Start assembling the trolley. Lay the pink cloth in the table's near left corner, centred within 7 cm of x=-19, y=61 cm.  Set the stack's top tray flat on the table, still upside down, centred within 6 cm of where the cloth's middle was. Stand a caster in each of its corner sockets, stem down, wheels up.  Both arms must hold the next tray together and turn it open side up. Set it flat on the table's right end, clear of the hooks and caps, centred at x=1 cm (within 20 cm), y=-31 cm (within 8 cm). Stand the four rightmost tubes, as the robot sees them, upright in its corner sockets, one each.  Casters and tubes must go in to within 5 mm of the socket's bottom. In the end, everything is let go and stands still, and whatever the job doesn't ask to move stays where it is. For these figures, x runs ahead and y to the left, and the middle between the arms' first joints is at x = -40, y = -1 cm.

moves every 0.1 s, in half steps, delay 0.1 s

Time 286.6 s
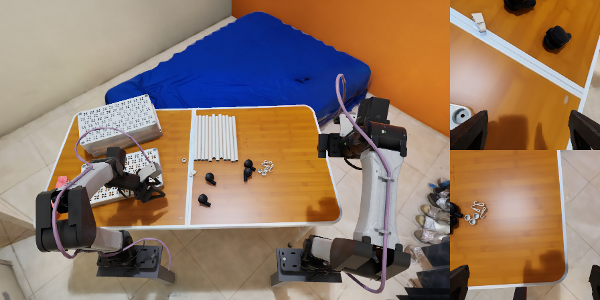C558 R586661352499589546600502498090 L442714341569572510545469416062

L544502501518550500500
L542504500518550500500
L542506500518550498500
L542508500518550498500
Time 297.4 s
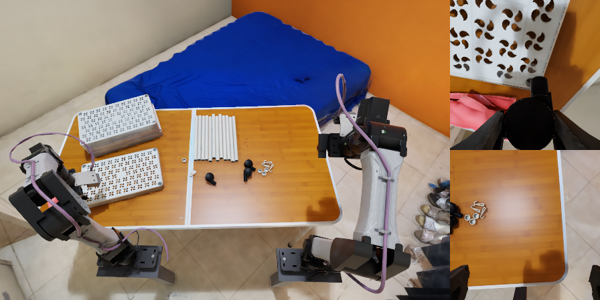C558 R586661352499589546600502498090 L365714333488599497548503412036

L470510495495498506490
L470508495497498506490
L472504499499498506490
L472502499499500506490
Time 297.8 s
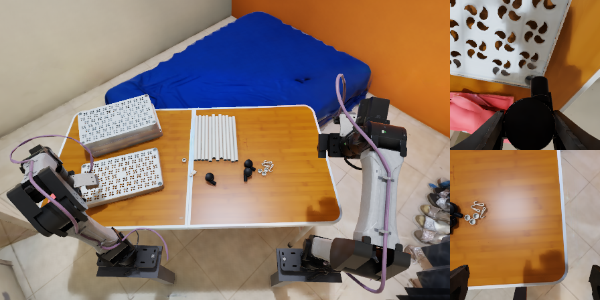C558 R586661352499589546600502498090 L362717332488599493549500413036

L472502501499500506490
L474502501499500506490
L476500500499498506490
L482496500501500506490
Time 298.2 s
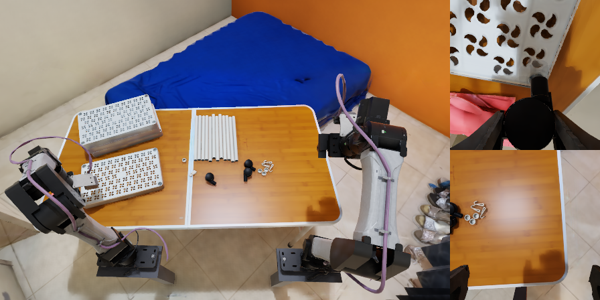C558 R586661352499589546600502498090 L360719333489599492550499413036

L484492500501500506490
L486490501501500506490
L488490499
L488490499
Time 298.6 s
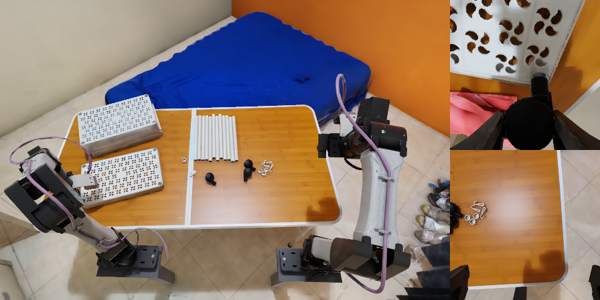C558 R586661352499589546600502498090 L359720333488599492550499413036

L488490499
L490490499
L492492499
L496494500
L498494500
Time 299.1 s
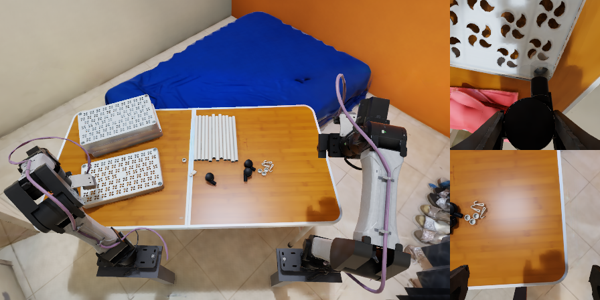C558 R586661352499589546600502498090 L358719332487599492550500413036

L500494500
L500494502
L500494502
L500496502
L500496500
hold
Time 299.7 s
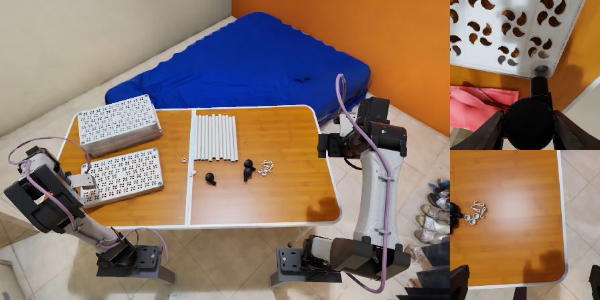C558 R586661352499589546600502498090 L358719332486599492550500413036

hold
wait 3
L504506496500500498490
L507508491502500496490
L507508491
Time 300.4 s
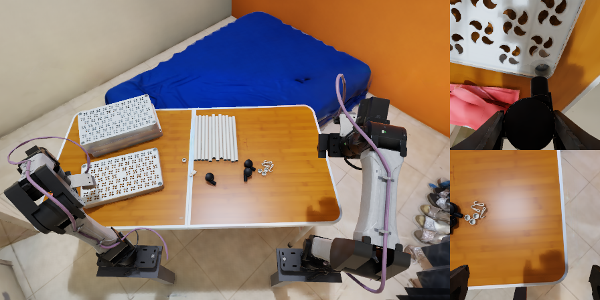C558 R586661352499589546600502498090 L358718332486599493550501413036

L507512491
L511516495
L512518497499502494490
L510516497499500494490
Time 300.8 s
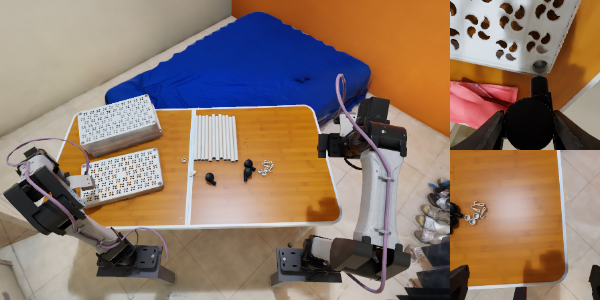C558 R586661352499589546600502498090 L357718331485599493550501413036

L510514497
L510514497
L510514497
L510514497501500494490
L510514497
L508512497
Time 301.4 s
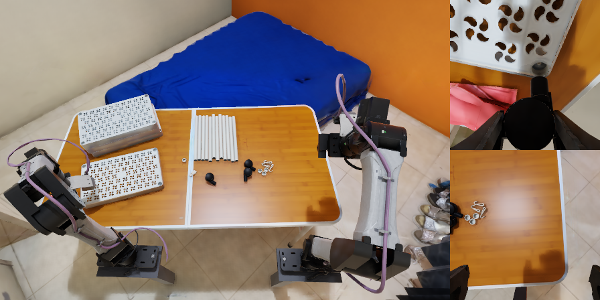C558 R586661352499589546600502498090 L358719331486599493550501413036

L504508498
L502504500
L502504498
L502504498
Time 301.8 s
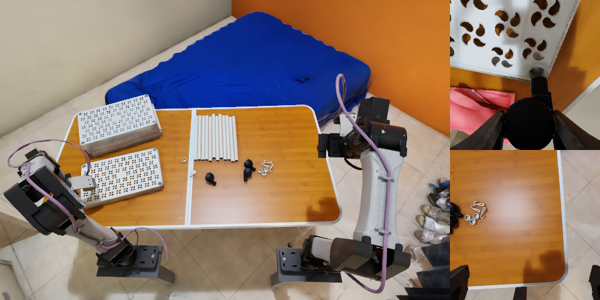C558 R586661352499589546600502498090 L359720331487599494550501414036

L502504498
hold
hold
hold
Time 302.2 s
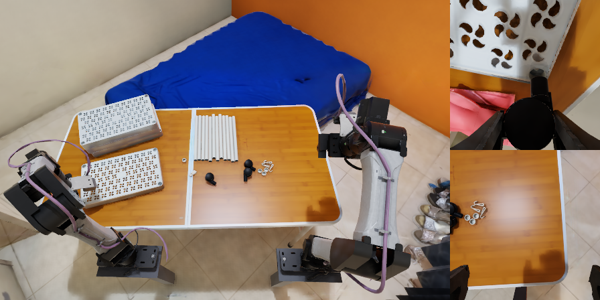C558 R586661352499589546600502498090 L359720331487599494550501413036

hold
L500502500
L502504502
L502504502
L502502502
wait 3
L500502502
L502504502
L502504502
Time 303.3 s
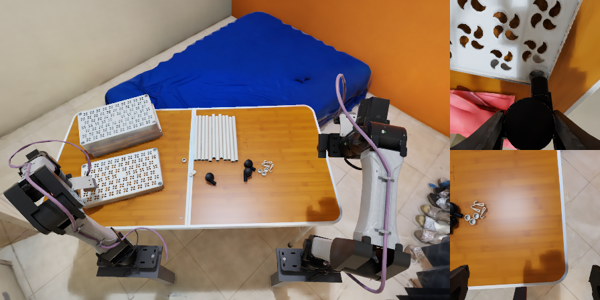C558 R586661352499589546600502498090 L359721331487599494550501413036

hold
hold
hold
L502502502
L502504502
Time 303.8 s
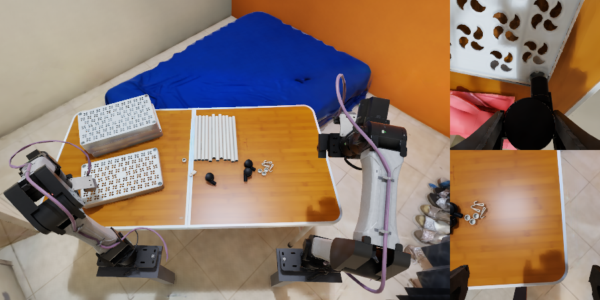C558 R586661352499589546600502498090 L359721331487599494550501414036

L502504500
hold
hold
hold
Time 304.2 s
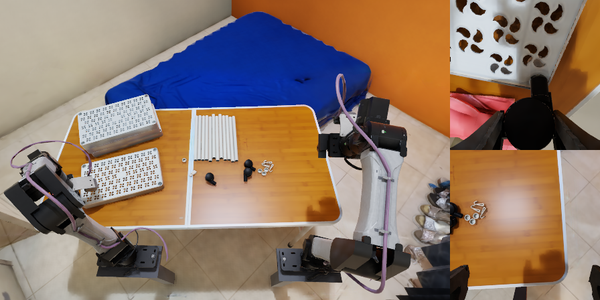C558 R586661352499589546600502498090 L359722332487599494550501414036

hold
L500502498
L498504496
L498506496
L499506494
L497506492
L495506491
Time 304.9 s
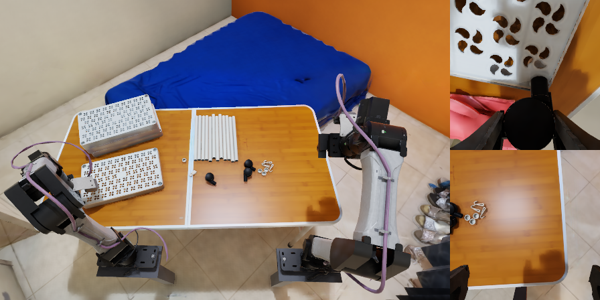C558 R586661352499589546600502498090 L359722332487599494550501414036

L497506492
L499506492
L499506492
L499506492
L499506492
L499506492
L499506492
L499506492
L493506489491498511490
L487506487486496523490
L489506489481494530490
L489506487476492538490
L491506489476490540490
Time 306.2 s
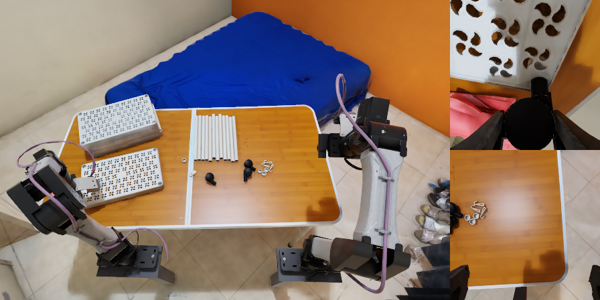C558 R586661352499589546600502498090 L359722332480598491549502413036

L491504489476490542490
L495504491480492536490
L496504496483492530490
L494500495487494527490
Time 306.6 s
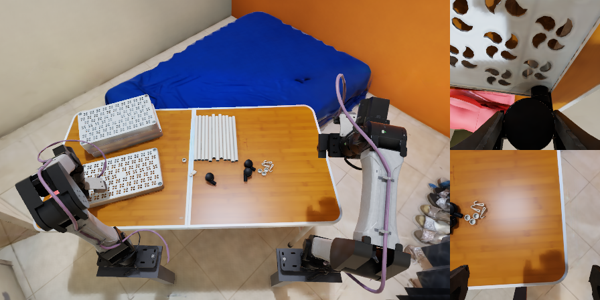C558 R586661352499589546600502498090 L360724332464591481549501413036

L496504498490496519490
L500508498493496511490
L500510498495498506490
L500512498
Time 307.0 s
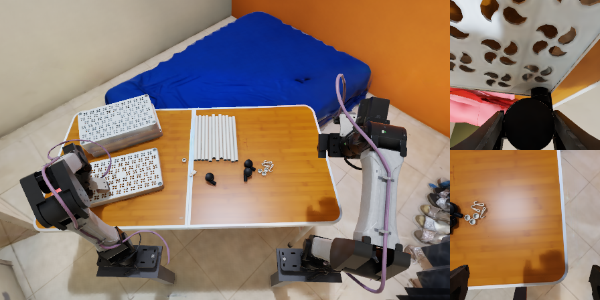C558 R586661352499589546600502498090 L361724333457587477549501413036

L500512498
L502512498
L502512498
L502512498
L502512498
L502512498
L502512498
L502512498
L502508496498496498526
L503506494496496498526
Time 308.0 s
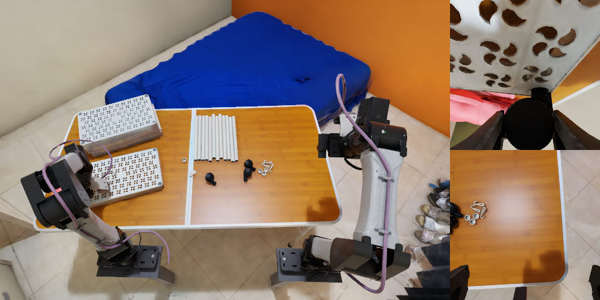C558 R586661352499589546600502498090 L361724333456587476549501413037

L507500495496496498524
L506486497
L512470501500496500500
L516456504
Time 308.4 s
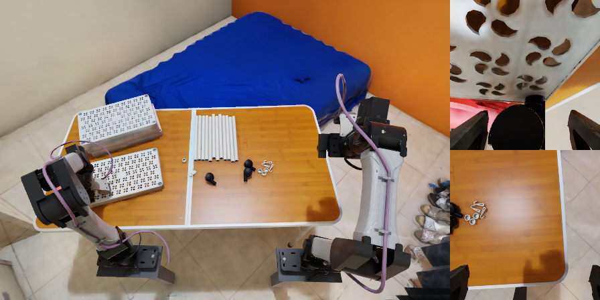C558 R586661352499589546600502498090 L362725331458587474550498413061

L515448512
L512442519506498503500
L508440523508500505500
L506444523508500505500
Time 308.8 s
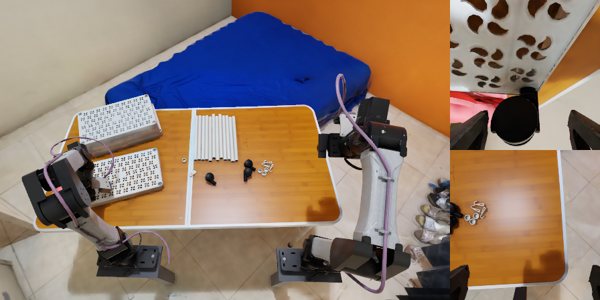C558 R586661352499589546600502498090 L364723332459587472550496414061

L534422520505504494500
L563398516502508484500
L572412519504512480500
L569442517506514479500
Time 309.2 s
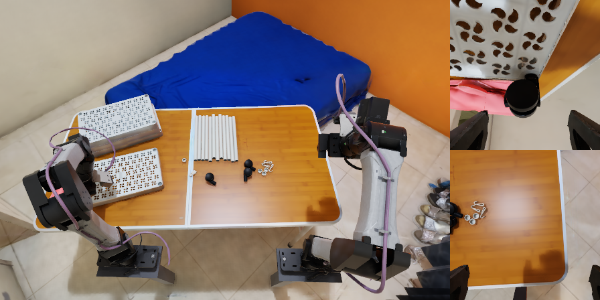C558 R586661352499589546600502498090 L367715335460588474548496412061

L563476511504514476500
L561486516504516476500
L572488525507522475500
L583488531507528471500
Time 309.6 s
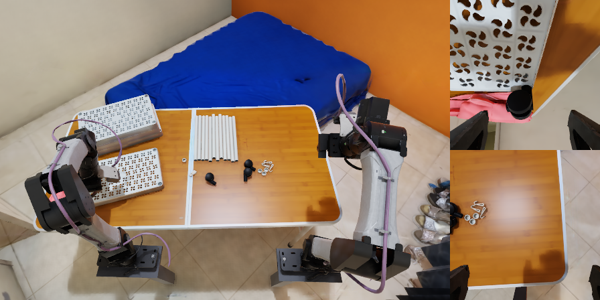C558 R586661352499589546600502498090 L377711338468592479541493409061

L570484527509524475500
L574484526507524473500
L580484528507526469500
L572482525507524473500
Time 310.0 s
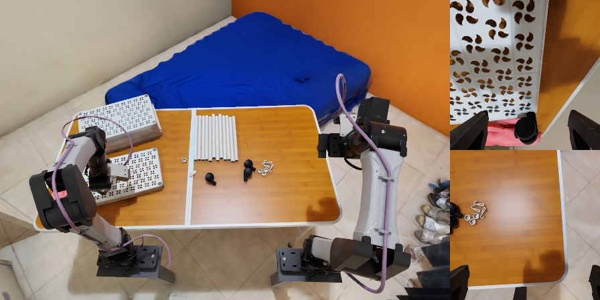C558 R586661352499589546600502498090 L389713342479596483527489404061

L577484530507524471500
L581486530505526468500
L574486528505522470500
L580490528503524468500
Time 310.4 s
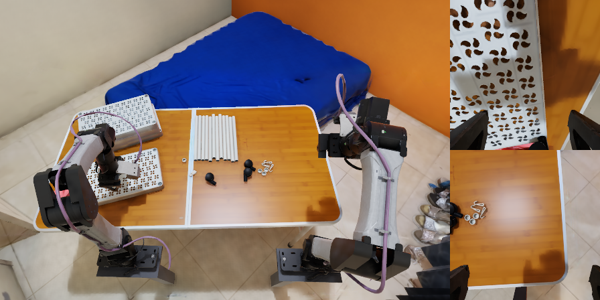C558 R586661352499589546600502498090 L400713346490599487513489402061

L586494527501524466500
L580492526501524470500
L584492527501524468500
L587490529502524464500
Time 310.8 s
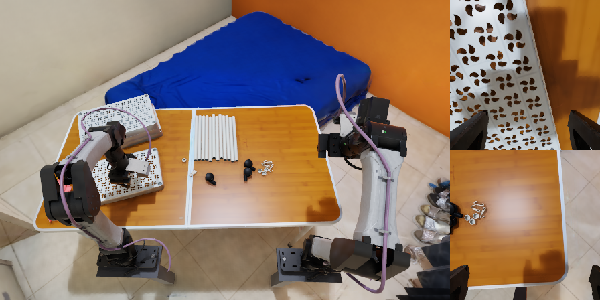C558 R586661352499589546600502498090 L410714349501599488502488401061

L580490526501522468500
L586490527499524466500
L592490528500524464500
L586488525499522466500
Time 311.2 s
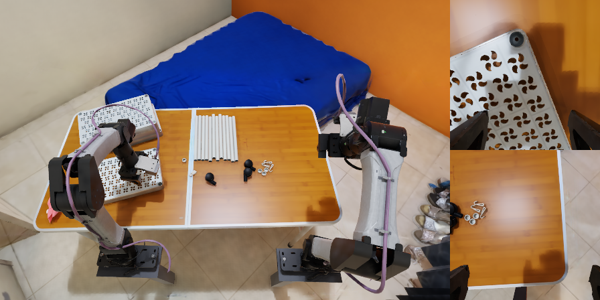C558 R586661352499589546600502498090 L421715353513598486490488401061

L590488523498522464500
L594486526498522462500
L588486525498520464500
L592486524498520462500
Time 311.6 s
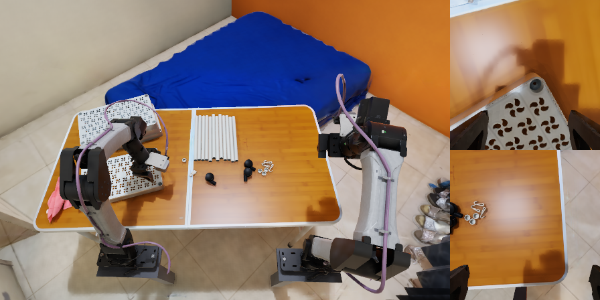C558 R586661352499589546600502498090 L433717357526595483477489403061

L596486522496520459500
L592484522496518461500
L596484520496518461500
L599484518494518459500
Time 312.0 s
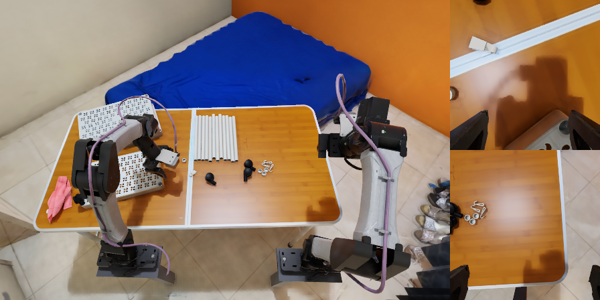C558 R586661352499589546600502498090 L447718362540589477465492407061

L594482520494516461500
L596484524494516461500
L594484526496514461500
L590484525496512463500
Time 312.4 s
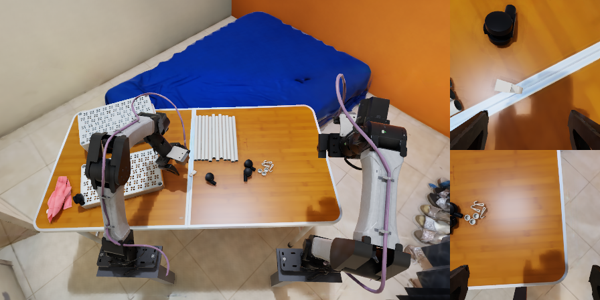C558 R586661352499589546600502498090 L460720366551581472457496410061

L571482517497508470500
L558490504496506478500
L549496495496506483500
L547500495497506488500
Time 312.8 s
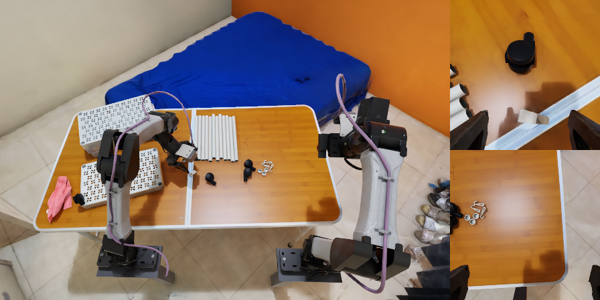C558 R586661352499589546600502498090 L469721368558575468453499412061

L545504497497504490500
L538500502499502490500
L532498503499502490500
L530498503499500490500
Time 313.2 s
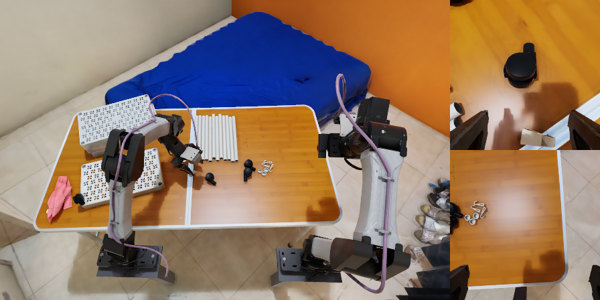C558 R586661352499589546600502498090 L474724367558574466450499414061

L530498501499500492500
L532498499499500492500
L528498499497500492500
L522496498495500493500
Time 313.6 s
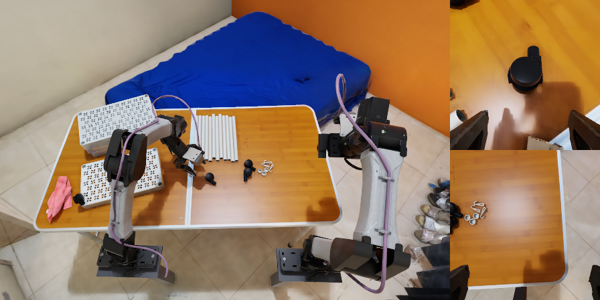C558 R586661352499589546600502498090 L476725367559574466449501414061

L516494498495498493500
L516490500497498494500
L516486500497498494500
L516486500497500494500
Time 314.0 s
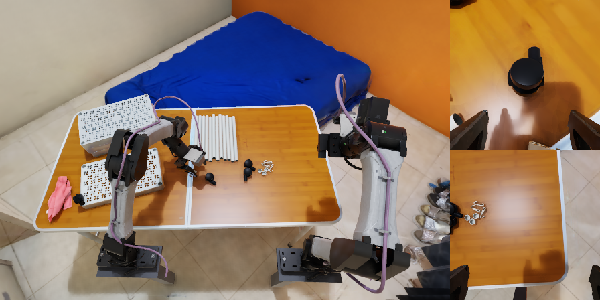C558 R586661352499589546600502498090 L477726367559573465449500414061

L514488499499500494500
L510490501
L504494498
L500496500
